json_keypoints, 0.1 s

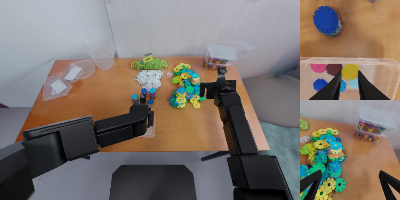R 605 -277 130, 85 -10 -52, -2 -99 17, 99. L 447 59 29, 13 1 -99, -6 -100 -2, 28. Base. Camera 219 25 641, 50 0 -87, 0 -100 0
{"right": {"points": [503.1, -265.0, 192.7, 605.6, -218.6, 119.9, 603.8, -336.3, 140.3]}, "left": {"points": [432.0, 58.3, 148.1, 446.1, 35.4, 28.8, 448.9, 83.1, 29.5]}, "base": [0.0, 0.0, 0.000]}

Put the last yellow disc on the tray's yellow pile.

{"right": {"points": [503.1, -265.2, 193.0, 605.6, -218.7, 120.1, 603.7, -336.4, 140.4]}, "left": {"points": [430.8, 59.0, 142.3, 444.5, 37.0, 22.9, 447.1, 83.5, 23.7]}}
